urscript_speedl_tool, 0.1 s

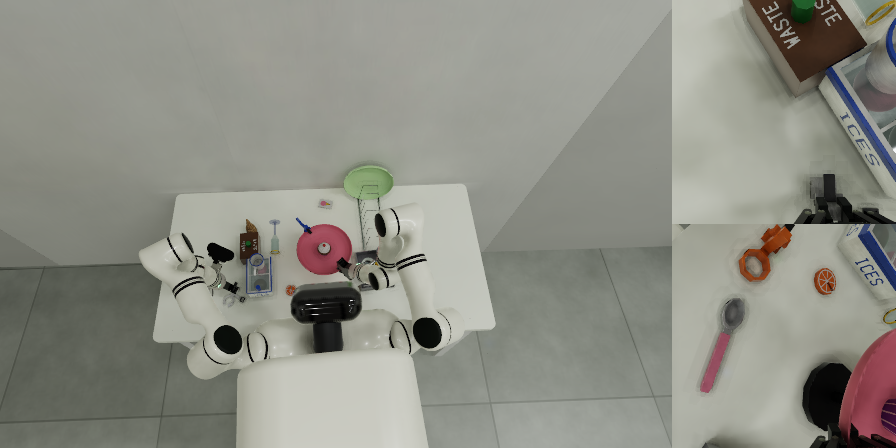R 2 1323 513, -36 84 40, -57 -54 62, 6. L -389 1395 468, 8 98 16, 91 0 -42, 11. Camera 1438, -1 89 46, 100 1 0

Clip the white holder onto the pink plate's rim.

speedl(in_tool([0.000, 0.000, 0.000, 0.00, 0.00, 0.00]), a=5) # right
rq_move(255) # right
speedl(in_tool([0.006, 0.008, -0.090, 0.00, 0.00, 0.00]), a=5) # left
rq_move(255) # left
